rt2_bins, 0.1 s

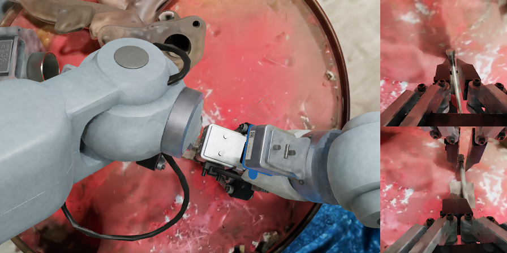R 305 300 20, 20 67 -71, 98 -20 8, 0. L 328 339 30, 15 7 -99, 93 -34 12, 11. Camera 145 201 701, 29 16 -94, 4 -99 -15

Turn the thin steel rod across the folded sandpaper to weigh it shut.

0 128 128 128 128 128 128 255 129 128 128 128 127 121 255
